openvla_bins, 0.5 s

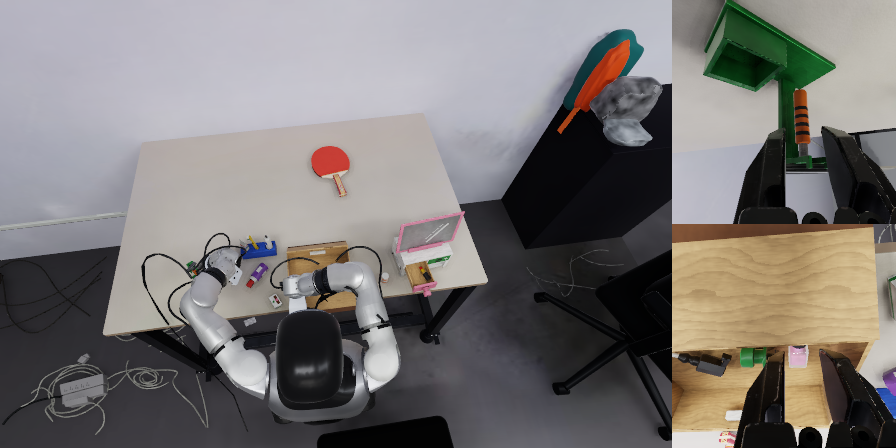R -108 195 1064, -2 22 97, -100 7 -3, 23. L -402 142 1073, -62 27 74, -26 81 -52, 23. Camera 1051, -1 -54 -84

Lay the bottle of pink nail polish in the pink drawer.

128 130 144 128 128 128 67 128 128 128 128 128 128 73
